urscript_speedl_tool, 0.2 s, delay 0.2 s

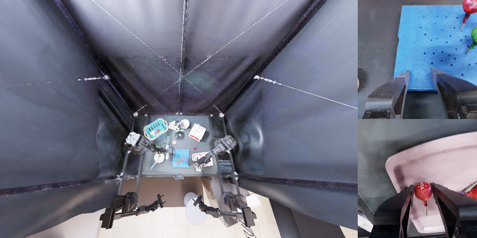R 255 1227 59, 15 99 1, 7 -2 100, 23. L -15 1214 176, 82 58 3, 3 0 -100, 32. Camera 1246, 3 90 44, 100 -3 0

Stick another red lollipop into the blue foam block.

speedl(in_tool([0.061, 0.014, -0.073, 0.41, 0.56, -0.07]), a=5) # right
rq_move(224) # right
speedl(in_tool([0.000, 0.000, 0.000, 0.00, 0.00, 0.00]), a=5) # left
rq_move(128) # left
